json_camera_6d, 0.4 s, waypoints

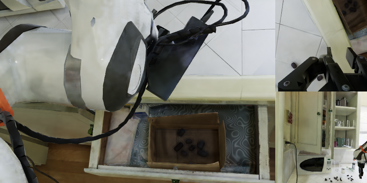R 34 -38 682, 26 26 93, -54 84 -9, 33. Camera 711, -26 -30 -92
{"arm": {"position": [0.034, -0.038, 0.682], "rotation": [0.803, 0.477, -0.357, -0.537, 0.839, -0.088], "gripper": 0.033}}

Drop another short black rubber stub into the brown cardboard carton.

{"arm": {"position": [0.040, -0.154, 0.755], "rotation": [0.948, 0.099, -0.303, -0.183, 0.947, -0.263], "gripper": 0.033}}
